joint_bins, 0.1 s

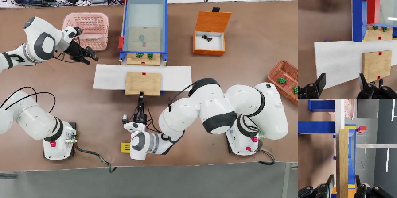R joints 91 49 11 -102 -83 76 61, 176 41 139, 100 -7 1, -1 1 100, 42. L joints -48 -36 26 -161 -22 137 -5, 329 300 268, -3 -53 -85, -5 -85 53, 66. Camera -304 -4 1267, 38 1 -93, -2 -100 -1

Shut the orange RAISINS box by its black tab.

131 128 129 129 130 126 128 123 128 128 128 128 128 128 128 190
